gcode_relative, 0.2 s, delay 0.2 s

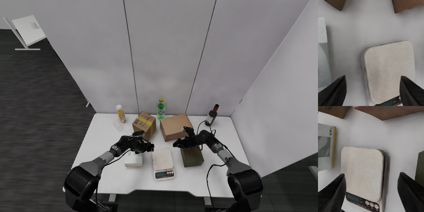R 347 -97 146, 15 57 -81, 21 -82 -54, 60. L 316 99 130, 20 -39 -90, 2 -92 40, 61. Camera -42 19 956, 66 2 -75, 4 -100 1

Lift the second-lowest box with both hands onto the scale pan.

T1 G91 G1 X0.2 Y-17.1 Z1.6 A0.5 B3.1 C-6.5 S60.2
T2 G91 G1 X0.5 Y-17.7 Z-0.8 A1.7 B-3.3 C-7.1 S59.8
